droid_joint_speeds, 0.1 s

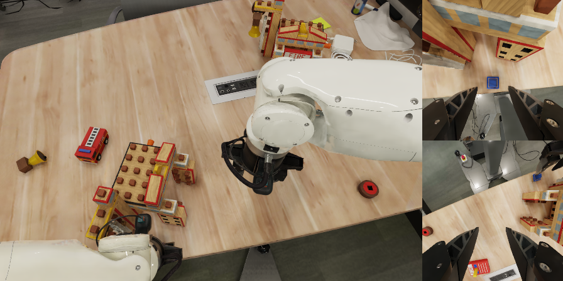R joints 43 -41 -45 -113 15 -16 69, 367 -193 226, -1 0 -100, 42 91 0, 49. L joints -11 -60 41 -126 -151 -5 58, 296 64 65, 25 -5 -97, -19 -98 0, 59. Camera 171 -46 744, 50 -12 -86, -24 -97 0

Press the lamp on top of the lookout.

[0.00, 0.00, 0.00, 0.01, 0.00, 0.00, 0.00, 0.46, 0.00, 0.00, 0.00, 0.00, 0.00, 0.00, 0.00, 0.34]
